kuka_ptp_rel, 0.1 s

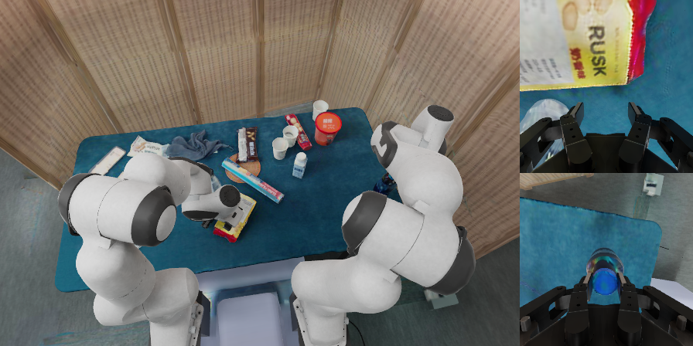R joints -10 -10 -27 -137 -5 128 -3, 379 -535 235, 0 0 -100, -97 -26 0, 32. L joints 10 6 -31 -159 67 154 -8, 338 138 39, 20 31 -93, -85 52 -1, 60. Camera -142 -26 1190, 50 -3 -87, -5 -100 1

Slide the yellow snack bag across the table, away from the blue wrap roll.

R: GRIP(0.0)
L: PTP_REL {A1 0.07, A2 -0.09, A3 0.02, A4 -0.06, A5 -0.12, A6 0.20, A7 0.05}
L: GRIP(60.0)
